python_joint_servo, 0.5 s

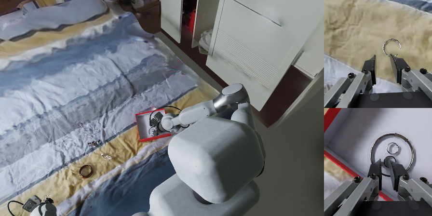R joints 6 46 -76 96 114 -21 42, 501 -138 18, 36 9 -93, 24 -97 0, 16. L joints 29 -9 39 -87 -109 13 -25, 462 580 49, 48 21 -85, 41 -91 1, 23. Camera -45 176 1228, 47 -32 -82, -56 -83 0
right.servo_j([0.102, 0.806, -1.321, 1.672, 1.983, -0.374, 0.741])
right.gripper.move(0.016)
left.servo_j([0.511, -0.165, 0.680, -1.526, -1.900, 0.228, -0.436])
left.gripper.move(0.023)

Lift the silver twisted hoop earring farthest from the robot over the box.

right.servo_j([0.129, 0.784, -1.310, 1.713, 2.010, -0.394, 0.767])
left.servo_j([0.494, -0.266, 0.681, -1.395, -1.858, 0.249, -0.405])
left.gripper.move(0.022)
